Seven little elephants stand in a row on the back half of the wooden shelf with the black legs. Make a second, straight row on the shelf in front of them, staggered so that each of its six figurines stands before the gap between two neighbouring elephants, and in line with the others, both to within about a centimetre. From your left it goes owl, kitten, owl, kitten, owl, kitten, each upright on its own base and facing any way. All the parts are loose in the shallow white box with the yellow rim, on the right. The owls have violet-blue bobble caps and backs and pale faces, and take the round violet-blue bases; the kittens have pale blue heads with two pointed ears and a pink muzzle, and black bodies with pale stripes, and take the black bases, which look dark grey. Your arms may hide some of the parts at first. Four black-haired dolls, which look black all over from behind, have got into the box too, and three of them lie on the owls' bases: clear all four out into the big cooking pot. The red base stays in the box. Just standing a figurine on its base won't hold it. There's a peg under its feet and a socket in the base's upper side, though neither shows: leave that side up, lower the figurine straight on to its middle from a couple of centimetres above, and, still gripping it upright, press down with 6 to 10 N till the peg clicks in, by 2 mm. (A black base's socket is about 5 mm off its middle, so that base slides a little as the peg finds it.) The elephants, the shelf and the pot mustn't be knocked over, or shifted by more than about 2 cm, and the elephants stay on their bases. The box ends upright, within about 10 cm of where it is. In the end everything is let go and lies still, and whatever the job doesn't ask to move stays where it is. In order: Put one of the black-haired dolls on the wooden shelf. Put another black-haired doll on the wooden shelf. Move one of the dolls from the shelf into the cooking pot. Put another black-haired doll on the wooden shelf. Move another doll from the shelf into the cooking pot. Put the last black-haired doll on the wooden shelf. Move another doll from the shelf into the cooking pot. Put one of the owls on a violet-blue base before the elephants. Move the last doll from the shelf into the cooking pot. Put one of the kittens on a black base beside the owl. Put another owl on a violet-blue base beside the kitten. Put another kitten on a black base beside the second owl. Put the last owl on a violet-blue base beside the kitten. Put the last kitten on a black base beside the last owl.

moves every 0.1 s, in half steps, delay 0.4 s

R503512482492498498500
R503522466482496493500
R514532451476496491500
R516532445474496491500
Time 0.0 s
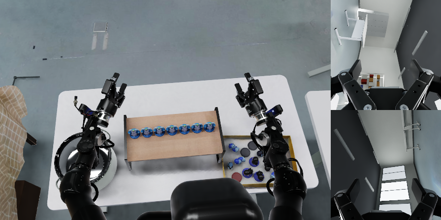C564 R570749407470489595522403495088e592736288 L449745410539491592482402498088e417731293

R519536441472496491500
R517536441472496489500
R517536441472496489491
R515536441472496489491
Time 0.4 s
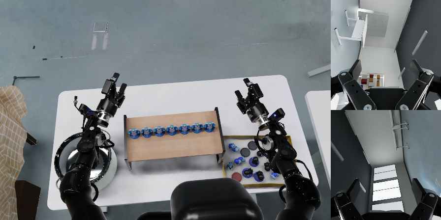C564 R569754400466503594517402509088e601735281 L449745410539491592482402498088e417731293

R515538439470496489490
R513538438470494489495
R515536441472494489493
R515536441472496489495
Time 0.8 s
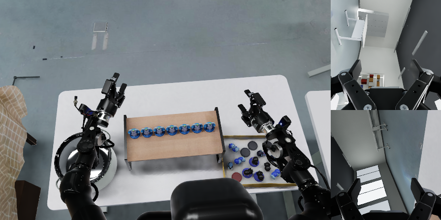C564 R571761388464524590510405529083e612731272 L449745410539491592482402498088e417731293

R513536440470496489492
R513536440470496489494
R513532442472496489492
R510530444474494491495
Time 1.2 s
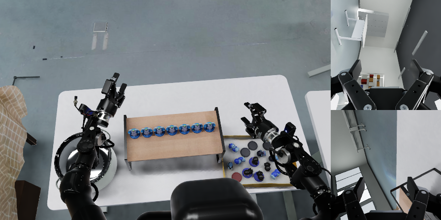C564 R573769376463545581502413549073e618724266 L449745410539491592482402498088e417731293

R510530444472494491493
R510532444472494489495
R508530444474494489493
R508530444472496491495
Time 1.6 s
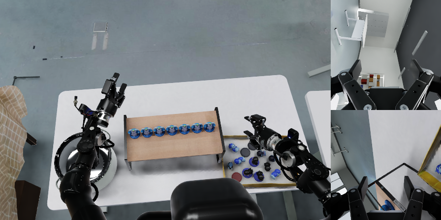C564 R575777363465564568494426567064e621718263 L449745410539491592482402498088e417731293

R508530444472496491494e502470510
R508530446474494491500e501468514
R512522452474494489500
R510524450474494489500
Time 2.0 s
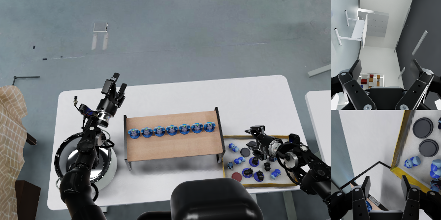C564 R577784351467579552486442580055e622714262 L449745410539491592482402498088e417731293

R508530448474496491500
R506524456480496493500
R507508476488496493500
R505508478490498496500
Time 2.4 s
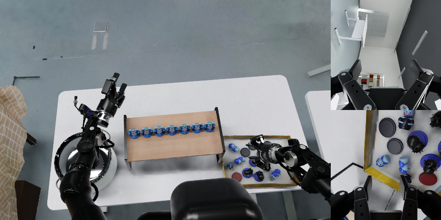C564 R579792338472590532479461590051e622709264 L449745410539491592482402498088e417731293

R503508482492498496500
R503510482492498496500
R499506488494498498500
R498504492
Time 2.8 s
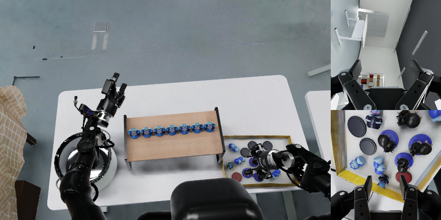C564 R580797328475595517475477594051e621705268 L449745410539491592482402498088e417731293

R500506490496498498500
R501506486e493480516
R498504490496498500500e491478516
R498498500498498500500
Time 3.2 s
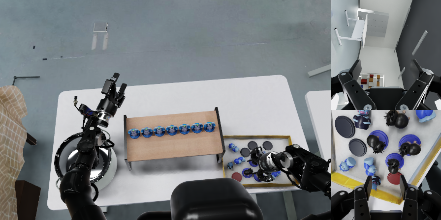C564 R581799324477597512474482595051e621702270 L449745410539491592482402498088e417731293

R498498504
hold
hold
hold
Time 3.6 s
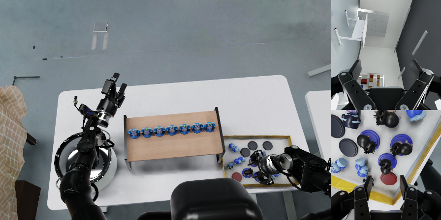C564 R581801321478597508473486595051e620700272 L449745410539491592482402498088e417731293

R500520502
R498538504
R494548500
R494548500e483514531
R494538498e483506529
R494520508
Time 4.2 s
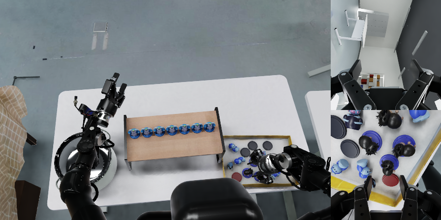C564 R581803322479597509473486595051e619701273 L449745410539491592482402498088e417731293

R494508508502498500462
R498504500500500500462
R498502498500500500475
R500502498500500500483
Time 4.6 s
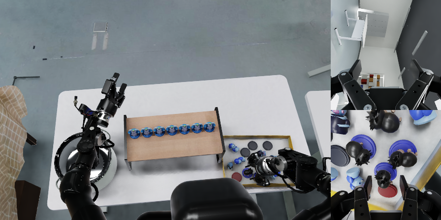C564 R581811322479597508473487595051e616703278 L449745410539491592482402498088e417731293

R500502498500500500483
R500502498500500500483
R504466496
R508430494
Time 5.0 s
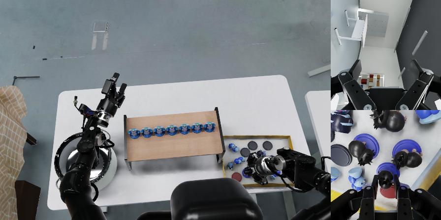C564 R580812323479597508473486595030e616704279 L449745410539491592482402498088e417731293

R510444504
R506478508e500478498
Re496490506
R496494506
R494496506
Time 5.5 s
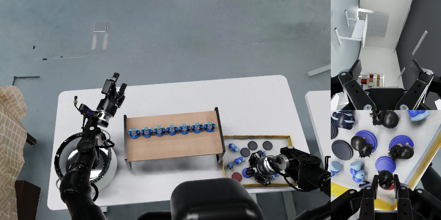C564 R581805321479597507472487595030e617700276 L449745410539491592482402498088e417731293

R496498504
hold
hold
hold
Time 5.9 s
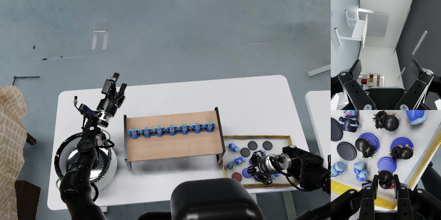C564 R582803322479597508473486595030e617697276 L449745410539491592482402498088e417730293

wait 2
R482486499 L503504486500500510500
R466470497502498500490 L503506472499502522500
R452460496 L504510458499504530500
R452456498502496502490e490466510 L502512452499504534500
R448456498e485462513 L504514448498506536500
R446452504504496500490 L504512448498508536500
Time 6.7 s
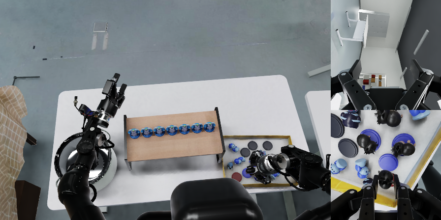C564 R579802321479597508472486595030e617696276 L450745409539493592487401498088e415730292

R444458502504494500490 L502512448498508536494
R444464496502494500490 L502512448498510536494
R446478496502496502490 L502512450498510536493
R448490496502494502490e473480527 L502510450500510536500
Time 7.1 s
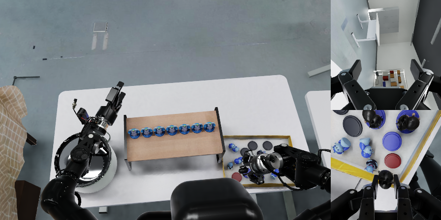C564 R569794320478597508471486595030e615691277 L451747399543504590512401498088e405725285

R452502494e469482533 L504508450500514536494
R452502498504494500490 L504508450498514536495
R452512496504494500490 L502508452501514534494
R454520492 L504508450501516534500
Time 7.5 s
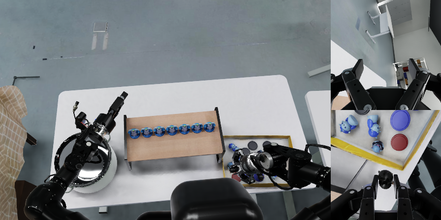C564 R559788319477597508469484594030e613689280 L452750389547516587537407498081e397718280

R454526488500496502490 L504510450501518534494
R454526490500494502490e466512535 L504506450501518532495
R456526490e464512534 L502508452501518532493
R456524494500494500490 L504508450503520532500
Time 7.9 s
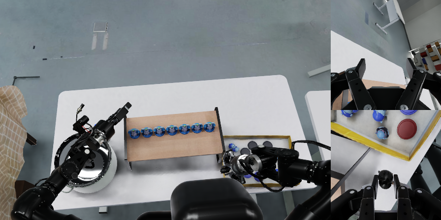C564 R550790319477597511467482592030e607688286 L453753378550529582559420492074e393710275

R456526492 L504508452503522530494
R456526492500496500490 L504510450503522530500
R456526492502496502490 L504508452503522530494
R454526490 L506508450503524528500
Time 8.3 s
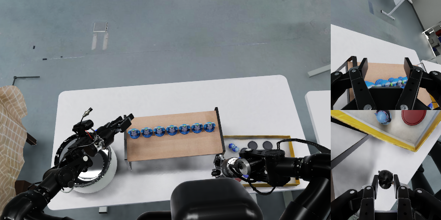C564 R541795318476596510464481591030e601691293 L455755368552541575575436482067e390703271

R456528488500496500490e459520524 L504506452505524528494
R454526490e455516524 L504508450505526528500
R456524492500494500490 L506508450505526526500
R456524494 L506508450505526524500
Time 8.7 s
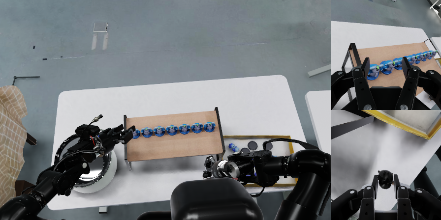C564 R533799317475596511462480590030e596696297 L456757359554551567583452470061e389698268

R456526492500496502490 L506508450507528524500
R456526490 L506508452507528524500
R462524492502496502490e455514514 L506510450507528524500
R464524492e453508512 L506508450507528522500
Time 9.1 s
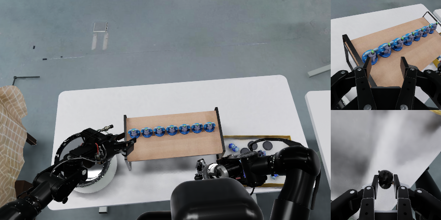C564 R524805316474596511460479589030e587700302 L457759347555560558582473450056e388694264

R470524497 L506508450507528520500
R474526497 L506508450507530520500
R488520493500498500516 L503506470503518512500
R496508494498498500516 L500500492
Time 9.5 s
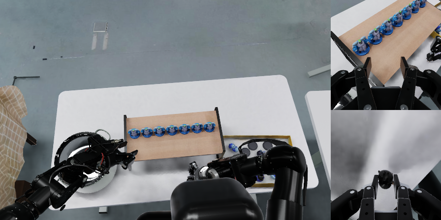C564 R516810315473596511459478588030e580705304 L459761337554567550573491432056e388691261

R500502498498500500512
hold
hold
hold
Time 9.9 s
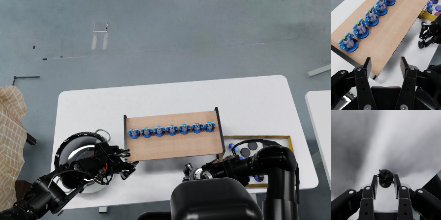C564 R512813315473596511458477588037e575708305 L460763329554572544562501422056e387689259

hold
R504470496
R508446494
R508448504
R520462507e508452496
R526470503e510454496
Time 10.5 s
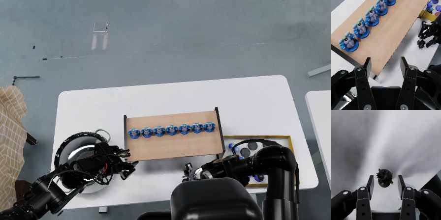C564 R512813314473596511458478588044e575707305 L460763329554572544562501422056e387689259

R526472507
R520478505
R518484503
R514486503
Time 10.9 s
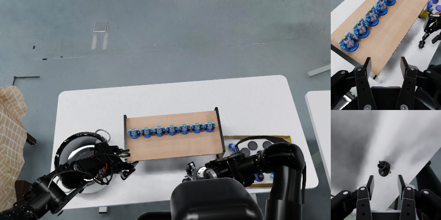C564 R515804313473596510458479588044e578699305 L459763329554572544562501422056e387689259

R514488503e498474496
R514488501e496472496
R510486504
R508488502
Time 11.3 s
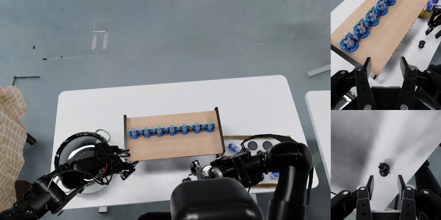C564 R519801313473596511458478588044e581694304 L459763329554572544562501422056e387689259

R508492502
R504496500
hold
hold
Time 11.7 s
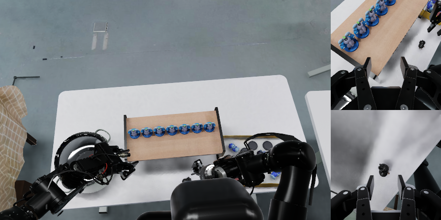C564 R521799314473596511458478588044e581690303 L459763329554572544562501422056e387689259

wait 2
R520500503502488498500 L516512497490500504500
R540502504500476498500 L532520491482502507500
R556502506500472498500 L551522488478506509500
R564502511500470498500 L557526486474508511500
R568502511500468498500 L563528481475510513500
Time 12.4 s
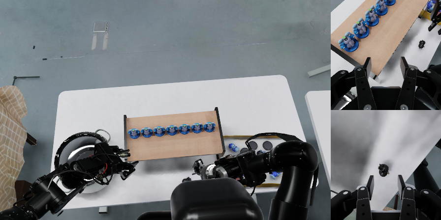C564 R522798314473596511458478588044e582689303 L459763329554572544562501422056e387689259

R567500513502468498500 L563528479477510515500
R568500511500468496500 L561528475479510513500
R568502511500468496500 L559528475483510513500
R567502513500468498500 L555532470489510514500e557494571
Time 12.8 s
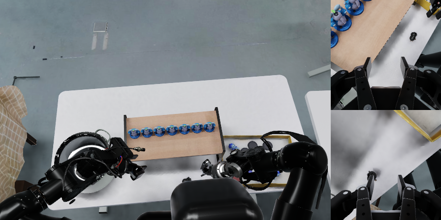C564 R534799313472596503436479574044e586686300 L468770325547584526560491421056e391695272

R568504509500468498500 L557532470493510514500e561484569
R570506507500468496505 L551534474497510512500
R568506507500468498505 L555536476500510508500
R568504507500466498500e524516491 L553540476502508506500e562504547
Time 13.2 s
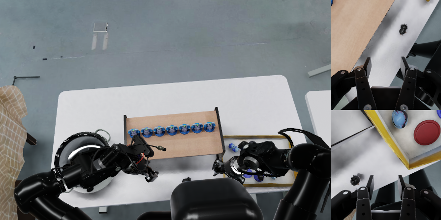C564 R547799314474596496419481555044e590684298 L479776319539591511557485419056e400700288

R570506505498468498500 L555542480506508504500e564500543
R566506507498468498500 L551542488512510501500
R566506507500468498500 L552544490512510497500
R564506507500470498500 L548548492510506494500
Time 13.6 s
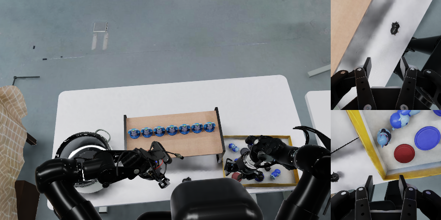C564 R562800316478597489407483532048e594685296 L489784314532594508554489416056e411701299

R560506505500474498500 L544544498510504494500e541528516
R544506502500482500500 L532534497508504494500e534514511
R534504501498488500500 L526526503508504496500
R530504501498490500500e494504506 L522522505504502496500
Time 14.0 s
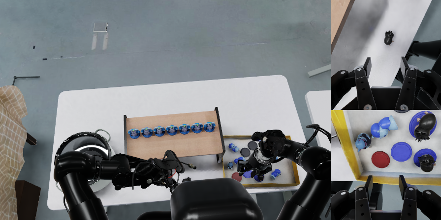C564 R576801317484597484401485507049e598688295 L500792313533593514549496413056e421704305

R526504503500490500500e490500508 L518520503502502496500
R520502505500490498500 L514518503
R514500507502494500500 L512514503502500498500
R514500501500494500500 L512512503
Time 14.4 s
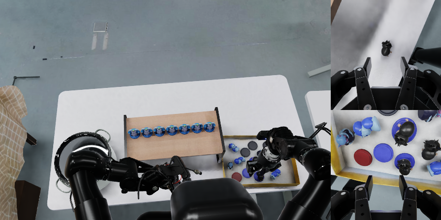C564 R586802317487597481401486493049e600691294 L506799313537591519546500411056e427709307

R514502499e488498507 L512512503502500498500e518500505
R514502501500496500500e483498511 L512512503504502498500e518498505
R510500506500492500500 L510510502
R504500506 L508506502
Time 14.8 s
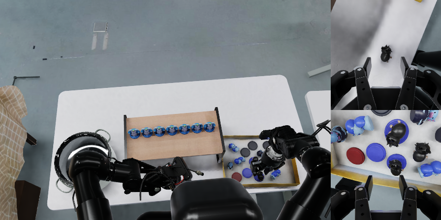C564 R590802318489597480402486487049e598691295 L509802314539590521545501411056e430712307

L504502500
hold
hold
hold
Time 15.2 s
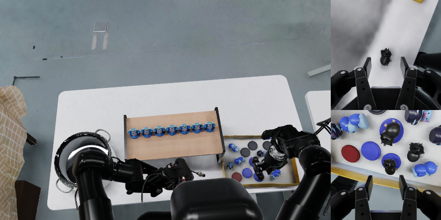C564 R592802318489597480402486484049e597691296 L511804315540589522545502410056e432712308

hold
R500516500 L506520502
R500534500 L508538504
R498542500 L508546502
R496542500 L510546500
R498532500 L508534500
R496524498 L504524500
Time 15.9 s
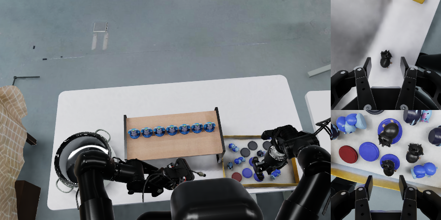C564 R593804318490597480402486483049e596693297 L512806316540589522545502411056e433714308

R498512500502500500464 L502510502500500498460
R498504500502500500464 L500504500500500498460
R498500502500500500476e492496504 L500502500500500500470
R498498502500500500481e492496504 L498502500500500502485
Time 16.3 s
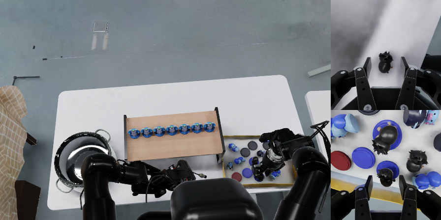C564 R593811318490597479402486484049e595699298 L513814316540589522545502411056e437719307

R498498504502500500481 L498502500500500502485
R498498502502500500481 L498502500500500500485
R498466502 L488458495
R498436502 L478414491
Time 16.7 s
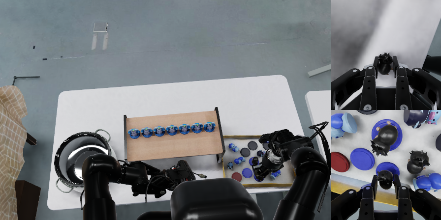C564 R593812318490597479402486484032e595700298 L514815316541589522544502410028e437719307

R504452506 L490432502
R504482506 L498476506
R504498498 L500496502
hold
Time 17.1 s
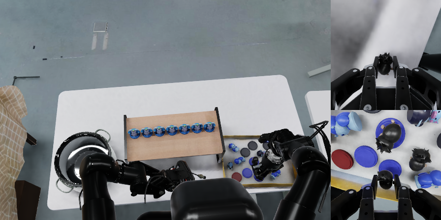C564 R592808317489597479402486483032e595697298 L512810314540589521544501410028e435717307

hold
hold
hold
hold
hold
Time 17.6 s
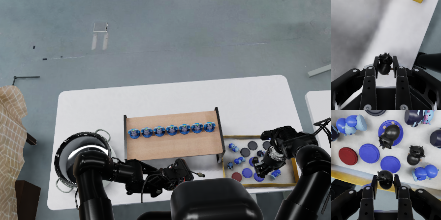C564 R592804318490598480402486483032e596693297 L511804315540589522544502410028e432713308

hold
R482486499500506500490 L480496497498498502490
R466474499500512502490 L462494492
R460466500500512502490 L446486494500500504490
R458464500502514500490 L438480493
R454460500502516500490e474452501 L436476497500500502490
R452458502502516500490e468452501 L434474497498500504490
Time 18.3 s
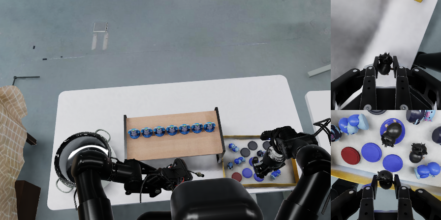C564 R590803318489597480402486487032e595691297 L509803314540589522545502411028e430711307

R450462504502514500490 L434472499
R448466502502514500490 L436470503
R452474500500516500490 L436472503498498502490
R452478500500516500490 L436472503
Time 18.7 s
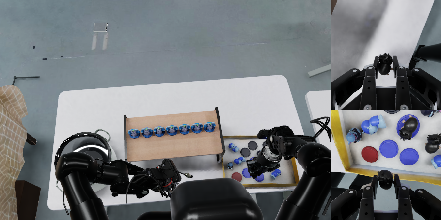C564 R581795317485597482401485500032e593683296 L497799313539590521544502410028e420705304

R456488500502516500490 L436470505
R454494498502514500490 L434470505
R458504496500516500490 L436472507
R460512496500516500490 L436472507
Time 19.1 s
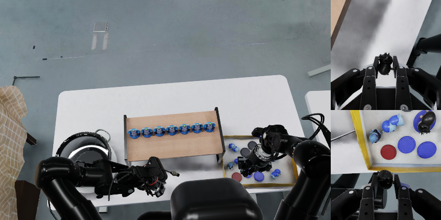C564 R570789317482597485402484513032e587675295 L484793313538591519544501410028e410696297

R462518496500516500490 L434472507
R460520494498516500490 L434474507
R460520492498516500490 L433476511
R460522492498516500490 L433476513
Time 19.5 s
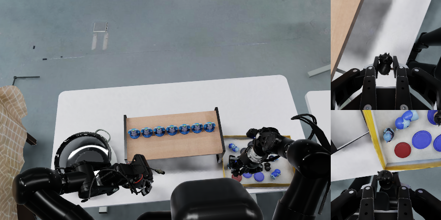C564 R561789317479597488405482526032e582673296 L472787313538591519544501410028e401689287

R458522492500516502490 L433476515500498498490
R458522492500516502490 L433478515
R458522490498516502490 L429482517502496498490
R458522490498516500490 L431484517504496498490
